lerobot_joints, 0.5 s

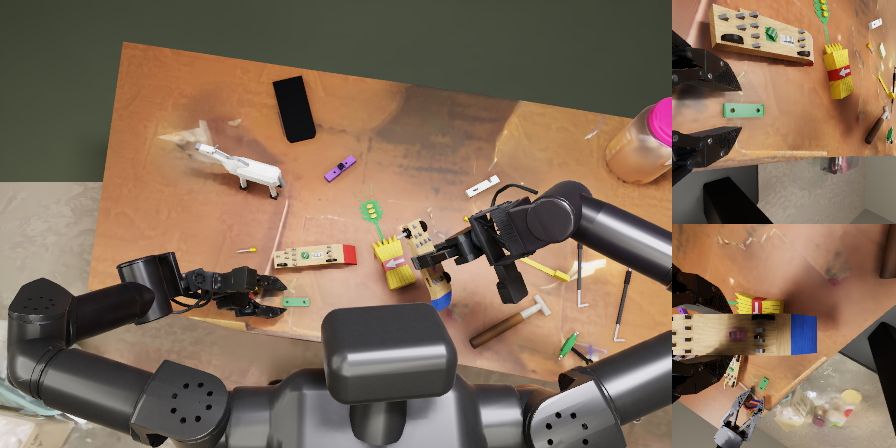R joints -105 -68 115 -121 55 -49 15, 322 -141 193, 4 51 -86, -50 75 43, 46. L joints -75 72 -127 -105 32 -12 -25, 267 173 30, 0 -70 -71, -100 1 -1, 44. Camera 13 58 1315, 32 -1 -95, -1 -100 1
{"right_j1.pos": -105.5, "right_j2.pos": -68.4, "right_j3.pos": 114.7, "right_j4.pos": -120.7, "right_j5.pos": 54.7, "right_j6.pos": -49.2, "right_j7.pos": 14.6, "right_grip.pos": 45, "left_j1.pos": -75.1, "left_j2.pos": 71.8, "left_j3.pos": -126.7, "left_j4.pos": -104.8, "left_j5.pos": 32.1, "left_j6.pos": -12.1, "left_j7.pos": -25.1, "left_grip.pos": 43}

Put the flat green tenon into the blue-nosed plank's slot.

{"right_j1.pos": -105.5, "right_j2.pos": -68.4, "right_j3.pos": 114.7, "right_j4.pos": -120.7, "right_j5.pos": 54.7, "right_j6.pos": -49.2, "right_j7.pos": 14.6, "right_grip.pos": 0, "left_j1.pos": -73.5, "left_j2.pos": 69.6, "left_j3.pos": -126.8, "left_j4.pos": -103.1, "left_j5.pos": 32.2, "left_j6.pos": -12.7, "left_j7.pos": -23.3, "left_grip.pos": 0}
